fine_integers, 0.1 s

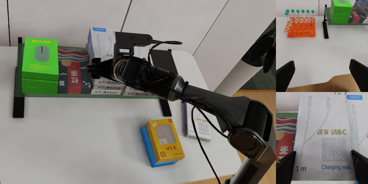R 407 -53 235, 68 -5 -74, -6 -100 1, 85. L 101 293 267, 84 -13 -53, -12 -99 6, 100. Camera -110 200 859, 52 -38 -76, -25 -92 29
40655,-5296,23517,28990,-910,11307,8482,10146,29333,26697,26537,-1098,14605,9980

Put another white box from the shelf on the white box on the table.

39796,-7740,27011,29168,-261,11376,6958,10148,29327,26701,26533,-1098,14604,9980
